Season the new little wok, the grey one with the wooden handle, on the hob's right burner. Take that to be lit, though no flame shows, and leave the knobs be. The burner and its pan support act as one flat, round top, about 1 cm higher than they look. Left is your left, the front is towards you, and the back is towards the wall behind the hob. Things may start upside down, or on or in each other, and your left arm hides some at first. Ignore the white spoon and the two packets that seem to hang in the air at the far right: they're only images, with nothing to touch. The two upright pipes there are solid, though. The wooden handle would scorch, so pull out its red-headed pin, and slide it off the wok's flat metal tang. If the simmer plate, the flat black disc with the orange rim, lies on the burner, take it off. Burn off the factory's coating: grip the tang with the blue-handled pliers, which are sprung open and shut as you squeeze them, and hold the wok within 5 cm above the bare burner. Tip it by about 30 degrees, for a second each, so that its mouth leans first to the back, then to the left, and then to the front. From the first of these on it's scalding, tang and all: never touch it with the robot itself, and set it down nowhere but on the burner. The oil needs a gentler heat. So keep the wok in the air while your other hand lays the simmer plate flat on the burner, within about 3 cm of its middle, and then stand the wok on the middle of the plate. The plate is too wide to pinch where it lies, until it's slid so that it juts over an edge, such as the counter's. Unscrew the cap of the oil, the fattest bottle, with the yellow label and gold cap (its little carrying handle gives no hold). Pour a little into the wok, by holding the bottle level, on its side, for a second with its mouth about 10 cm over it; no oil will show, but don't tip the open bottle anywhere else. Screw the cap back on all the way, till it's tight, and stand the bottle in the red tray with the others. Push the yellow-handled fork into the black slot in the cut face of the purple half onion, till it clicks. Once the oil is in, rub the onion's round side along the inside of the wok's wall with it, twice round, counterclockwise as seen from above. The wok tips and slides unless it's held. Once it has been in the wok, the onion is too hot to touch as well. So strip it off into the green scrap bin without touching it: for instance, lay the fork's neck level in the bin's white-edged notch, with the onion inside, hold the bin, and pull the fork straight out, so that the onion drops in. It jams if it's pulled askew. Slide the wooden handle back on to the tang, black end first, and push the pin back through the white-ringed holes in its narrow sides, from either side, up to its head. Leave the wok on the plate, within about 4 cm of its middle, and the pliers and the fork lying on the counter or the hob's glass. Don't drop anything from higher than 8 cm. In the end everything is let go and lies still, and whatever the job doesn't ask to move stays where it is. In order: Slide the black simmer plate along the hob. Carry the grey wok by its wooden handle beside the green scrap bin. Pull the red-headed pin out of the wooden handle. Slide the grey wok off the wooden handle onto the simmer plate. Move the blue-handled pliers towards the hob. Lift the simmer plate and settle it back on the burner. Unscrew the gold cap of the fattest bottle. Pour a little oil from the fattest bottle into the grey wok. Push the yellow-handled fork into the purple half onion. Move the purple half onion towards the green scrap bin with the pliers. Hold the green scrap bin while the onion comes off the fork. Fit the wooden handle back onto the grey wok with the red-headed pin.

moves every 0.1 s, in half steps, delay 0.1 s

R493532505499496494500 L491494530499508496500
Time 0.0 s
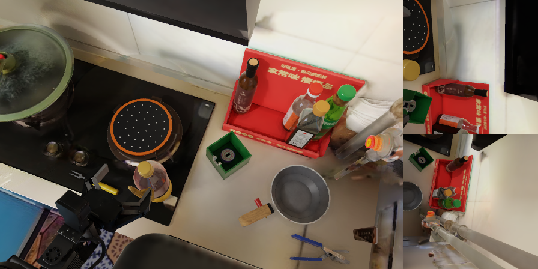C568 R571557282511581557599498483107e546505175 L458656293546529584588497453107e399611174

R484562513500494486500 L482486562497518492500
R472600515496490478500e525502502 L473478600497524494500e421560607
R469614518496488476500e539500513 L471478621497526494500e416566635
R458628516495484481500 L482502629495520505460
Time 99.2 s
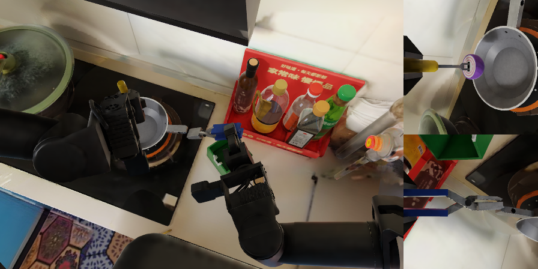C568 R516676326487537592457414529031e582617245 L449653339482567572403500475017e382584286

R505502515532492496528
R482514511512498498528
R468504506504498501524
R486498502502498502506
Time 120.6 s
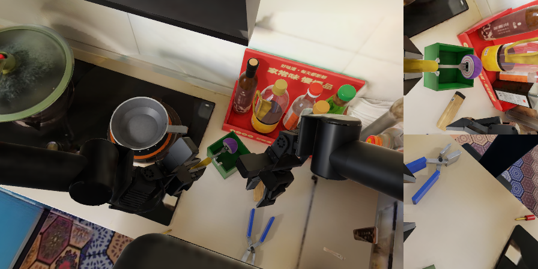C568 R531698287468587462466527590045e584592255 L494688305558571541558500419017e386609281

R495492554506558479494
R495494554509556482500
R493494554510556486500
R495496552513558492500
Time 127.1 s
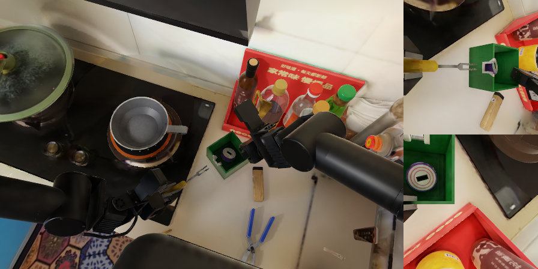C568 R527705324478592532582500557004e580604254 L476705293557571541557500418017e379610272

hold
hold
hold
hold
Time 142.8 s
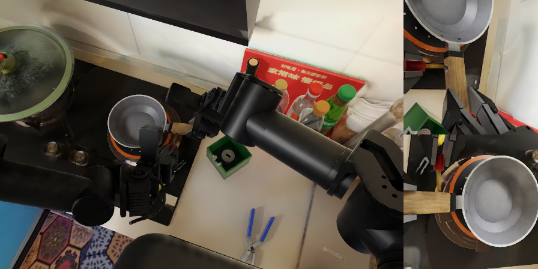C568 R488688331459590513524497597030e557605263 L474693319522570568597491478014e387615278

R493500493 L505492540
R490500490 L506488546
R490502488 L504486546
R490502488 L502486544
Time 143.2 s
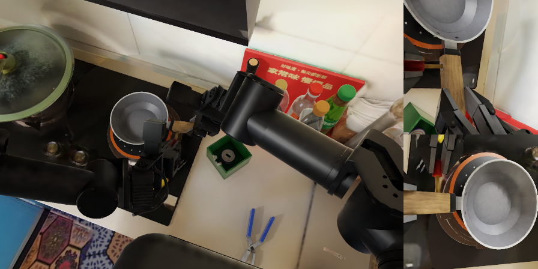C568 R488688332459590513524497597030e557605263 L476693323523570568597491477014e388615279

R497504492 L503490528
R494504489 L500490524
R492504487 L500490520
R492504487 L498490521
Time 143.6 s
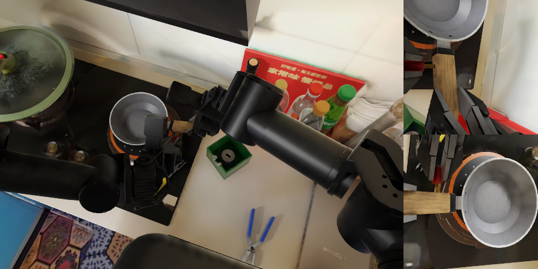C568 R488688332459590514524496597030e557605263 L476693325523570568597491477014e389614280

R492504487 L498490521
R492504487 L498490521
R492504487 L498490521
R491504485 L497490519
R491504485 L497490519
R491504485 L497490519
R491504485 L497490519
R491504485 L497490519
R491504485 L497490519
R491504485 L497488519
R491504485 L497486519
R491504485 L497486519
R491504485 L495484519
R491504485 L495484519
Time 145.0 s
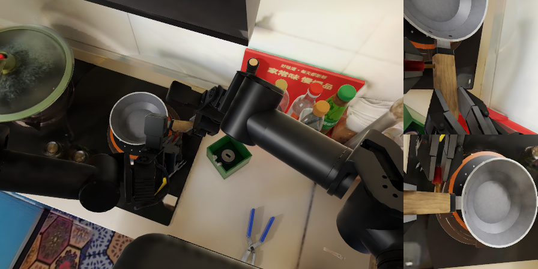C568 R488687333459590514524496597030e557605263 L476693325522570568597491477014e389614280

R491504485 L497486519
R494506487 L497486519
R494506487 L497486519
R494506489 L499486518
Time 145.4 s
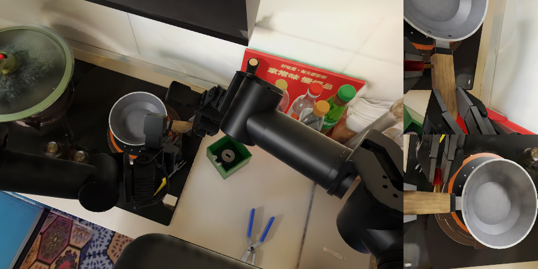C568 R488687332459590514524496597030e557605263 L476692325522570568597491477014e389614280

R494506489 L499488518
R496506489 L499488516
R496506489 L499488516
R496506489 L499486516
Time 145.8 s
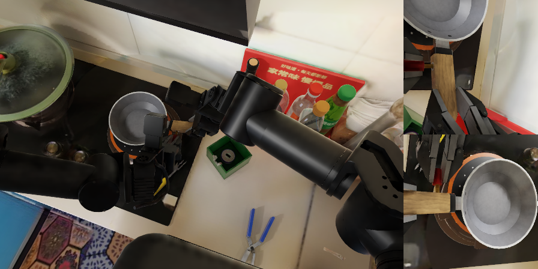C568 R488687332458590514524496597030e557606263 L476692325522570568597491478014e388614280

R496506489 L499486516
R496506489 L499488516
R496506489 L499488518
R496506489 L499488518
R496506489 L499488518502500498490
R496506489 L499488518497502494490
R494506487 L497486519495504495490
R494504487 L497488515495504495490
R496504487 L498488513499500494490
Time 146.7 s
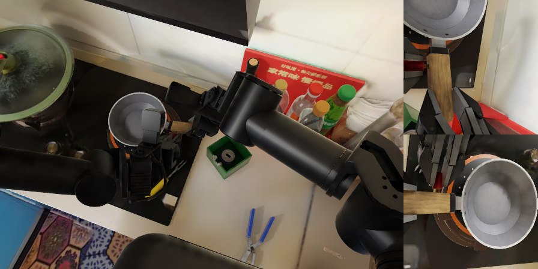C568 R487687331458590513523497597030e557606262 L476692326526572564596487476014e387612280

R498504488 L500490512501498494490
R498506486 L500490512501498494490
R496506487 L498490513501500494490
R496506487 L498490513
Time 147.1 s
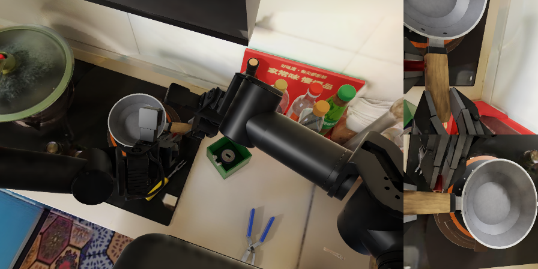C568 R487687331458590513523496597030e557606262 L476692326529573562595484475014e386611280

R496506489 L498490513
R496506489 L498490513
R496506489 L498490513
R496506489 L500492512
R496506489 L500492512
R496506489 L500492512
R496506489 L500492512
R498506488 L500492512
R498506488 L500492510
R496506489 L500492510
R496508489 L500492510
R498508488 L500492510
R498506488 L500494510
R498508488 L499494508
R498508488 L499494508
R498508488 L499494508
R498508488 L499494508
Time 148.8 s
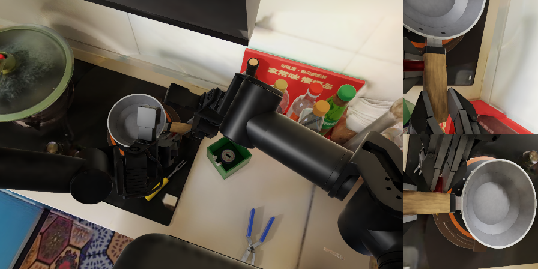C568 R487687331458590513523496597030e558606262 L476692327530572562595483475014e385611280

R498508488 L499494508
R498508488 L499494506
R498508488 L499494506
R498508488 L499494508
R498508488 L499494508
R498508488 L499494506
R498508488 L499494506
R498508488498500498526 L499496504502498500514
R498508488498500498526 L498498500502498500513
R499506492498500500522 L500500498502500500510
R504502501500500500507 L500510486
R514484500 L493496471
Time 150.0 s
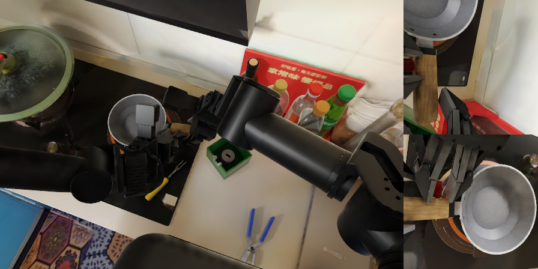C568 R486688329458590512523498597054e558606262 L476690329529570565595482476025e385610279

R524466498 L486480458
R531450501 L483472450496502501536
R531446501 L483470448496502501536
R534438498 L477456437496502501526
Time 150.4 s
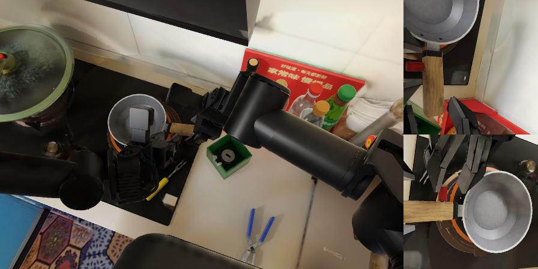C568 R489681327458590511522499597055e563602262 L473684324529570565596482476043e381607277

R537430493 L473442426496502501508
R532438496 L474448432
R526450499 L480460443
R517474503 L487484464
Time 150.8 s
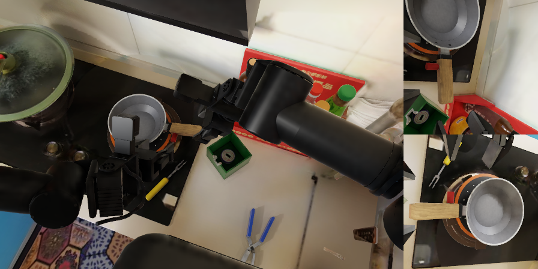C568 R494670324458590511522499597055e571597261 L468672313529570565595482476060e375600272

R509490506 L496500478
R505500505 L500510486
R507502505 L500508488
R507502505 L500508488
R505500505 L500508488
R505500505 L500508488
R507500505 L502508487
R507500505 L500506490
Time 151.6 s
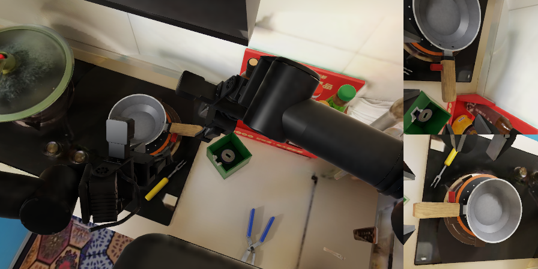C568 R495667324458590511522498597055e572595261 L467671311529571565595482476060e373598271

R505500503 L501504492
R505500503 L501504494
R507502505 L501504494
R507502505 L501502496
R507500505 L501502496
R507500505 L501502496
R507502505 L501502494
R507502505 L501502494
R507500505 L501502496
R507500505 L500502498
R507502505 L500502498
R507502505 L500502498
R507502505 L500502498
R507500505
R507500505
R505500505
R505500503
R505500503
R505500503
R505500503
R503500504
hold
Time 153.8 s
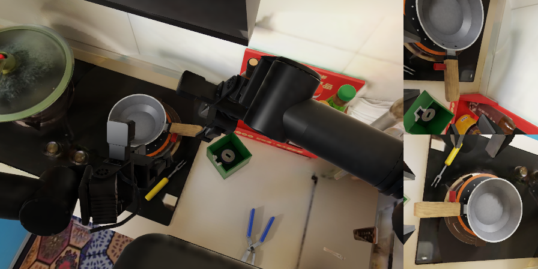C568 R496667325458590512523498597055e572595261 L467671310529571564595482476060e373599271

hold
hold
hold
hold
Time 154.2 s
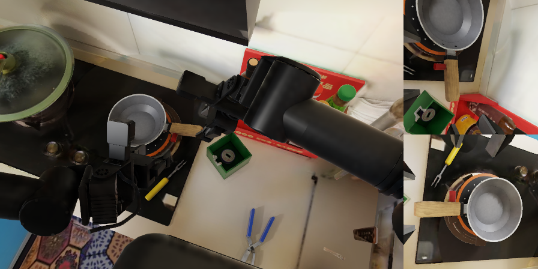C568 R496667325458590512523498597055e572595261 L467671310529571564595482476060e373599271

done
